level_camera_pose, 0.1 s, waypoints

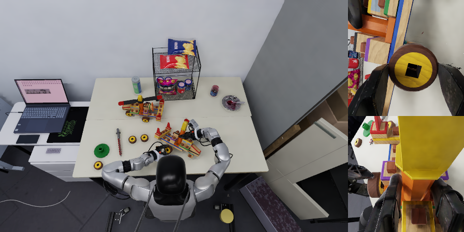R 73 1046 509, -84 52 14, 48 59 65, 28. L -22 1076 427, 69 50 53, -3 75 -66, 51. Camera 1169, 1 85 53, 100 -2 0
R518761377416552514548559565028 L495769357569550553497575434051

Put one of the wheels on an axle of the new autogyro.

R518761377416552514548560564000 L494769357569550552496575434011
